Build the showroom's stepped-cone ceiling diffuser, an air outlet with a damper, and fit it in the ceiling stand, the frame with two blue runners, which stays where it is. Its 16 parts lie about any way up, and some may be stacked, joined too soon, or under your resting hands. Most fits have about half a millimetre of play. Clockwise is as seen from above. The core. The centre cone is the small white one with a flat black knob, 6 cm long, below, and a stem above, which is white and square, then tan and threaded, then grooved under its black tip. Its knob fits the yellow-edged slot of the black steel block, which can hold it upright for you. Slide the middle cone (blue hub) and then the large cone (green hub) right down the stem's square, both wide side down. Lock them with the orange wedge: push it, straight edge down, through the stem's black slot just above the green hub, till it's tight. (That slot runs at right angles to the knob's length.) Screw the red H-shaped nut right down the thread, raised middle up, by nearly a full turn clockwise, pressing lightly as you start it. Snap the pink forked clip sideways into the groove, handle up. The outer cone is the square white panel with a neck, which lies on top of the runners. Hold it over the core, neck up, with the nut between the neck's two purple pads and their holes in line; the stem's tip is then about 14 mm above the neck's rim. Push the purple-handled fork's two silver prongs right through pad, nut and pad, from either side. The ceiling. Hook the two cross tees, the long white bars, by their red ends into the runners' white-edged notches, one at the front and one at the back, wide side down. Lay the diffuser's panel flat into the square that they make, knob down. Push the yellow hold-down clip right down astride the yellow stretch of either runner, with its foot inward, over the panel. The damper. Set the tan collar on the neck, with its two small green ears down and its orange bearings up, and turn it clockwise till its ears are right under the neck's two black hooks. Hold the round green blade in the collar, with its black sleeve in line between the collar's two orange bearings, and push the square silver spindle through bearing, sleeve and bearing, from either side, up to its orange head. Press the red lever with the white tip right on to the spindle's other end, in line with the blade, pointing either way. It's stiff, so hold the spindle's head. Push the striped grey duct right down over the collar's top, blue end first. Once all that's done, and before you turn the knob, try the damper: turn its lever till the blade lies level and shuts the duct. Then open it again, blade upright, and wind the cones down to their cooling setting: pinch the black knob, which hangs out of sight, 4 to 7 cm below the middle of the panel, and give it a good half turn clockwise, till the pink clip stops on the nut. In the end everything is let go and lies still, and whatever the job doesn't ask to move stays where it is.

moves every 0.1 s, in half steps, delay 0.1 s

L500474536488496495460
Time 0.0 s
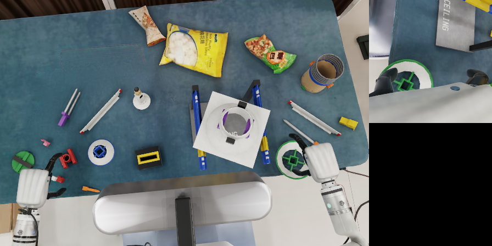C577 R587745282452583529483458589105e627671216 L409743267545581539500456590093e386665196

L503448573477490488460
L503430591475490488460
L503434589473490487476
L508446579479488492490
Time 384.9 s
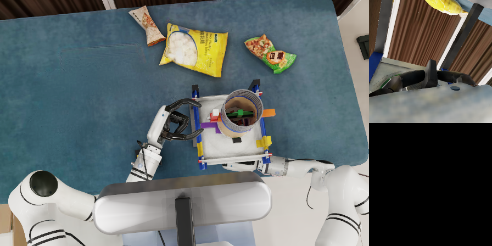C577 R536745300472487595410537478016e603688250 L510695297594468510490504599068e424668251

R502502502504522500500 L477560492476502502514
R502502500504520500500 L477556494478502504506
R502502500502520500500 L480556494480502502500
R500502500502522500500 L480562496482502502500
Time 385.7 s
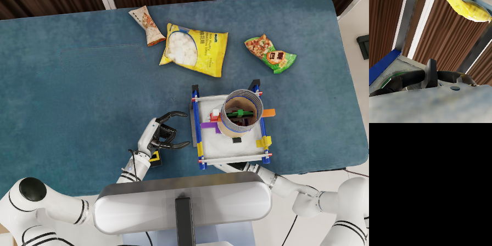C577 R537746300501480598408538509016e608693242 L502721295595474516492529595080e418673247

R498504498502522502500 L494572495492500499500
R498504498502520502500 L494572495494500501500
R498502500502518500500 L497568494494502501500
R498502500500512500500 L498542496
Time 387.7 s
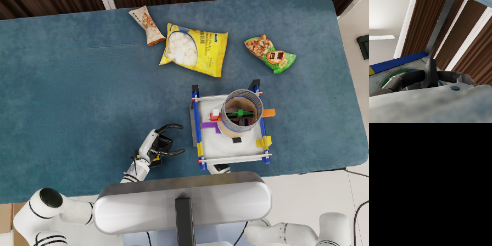C577 R537746300550475583426537556015e599714222 L499748293596476517493538592080e420688242

hold
hold
R500500500500500500514
R500500500500500500507
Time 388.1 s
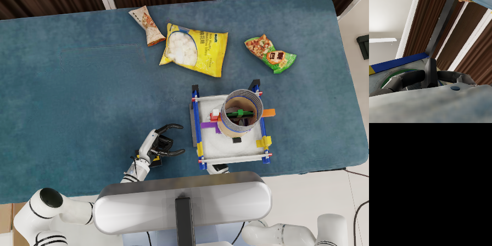C577 R537746300550476583426537556016e598715221 L499748293596476517493538592080e420688242

hold
hold
hold
hold
R500500500500500500540
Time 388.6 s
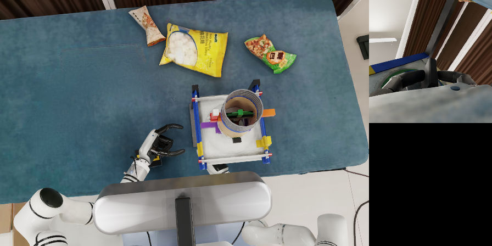C577 R537746300550476583426537556016e598715221 L499748293596476517493538592080e420688242

R500500500500500500540
R500500500500500500525
R500500500500500500510
R500500500500500500506
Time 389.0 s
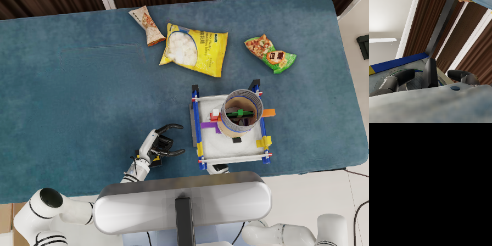C577 R537746300550476583426537556053e598715221 L499748293596476517493538592080e420688242

hold
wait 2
R494506483500484500500
R485510464500468500500
R490510457502462496500
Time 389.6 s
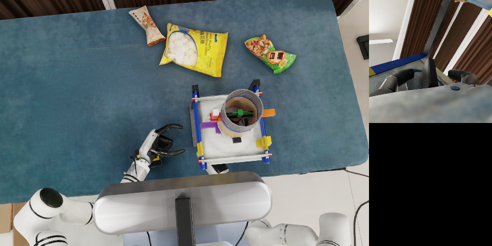C577 R535748295538477589418536544053e602711224 L499748293596476517493538592080e420688242

R494510457502462496500
R501512454502460496500
R503512450502460498500
R510508459500466498500 L530502505
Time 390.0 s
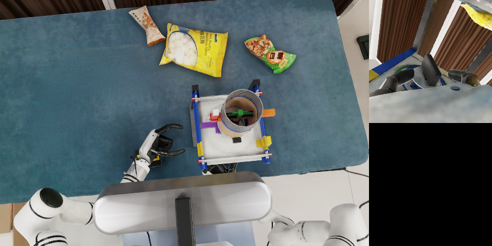C577 R535751287516477596410537523053e607704229 L499748293596476517493538592080e422689242

R513504467498470498500 L559506510500498500500
R515502473498474498500 L572504507
R519502472496474498500 L570506507500496500500
R523500472492472497500 L571504509
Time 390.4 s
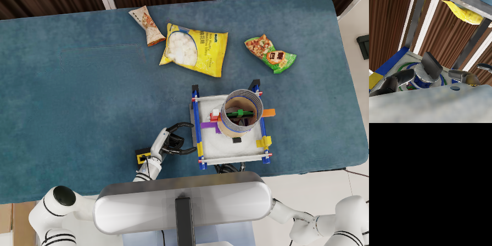C577 R539752280494482598407538502053e610698235 L513749296595477520490537592080e431693244

R520498478494476497500 L562502504498496498500
R523498474494472499500 L556500505498494498500
R527500469492466499500 L558498508500490500500
R520498480496478498500 L540498504
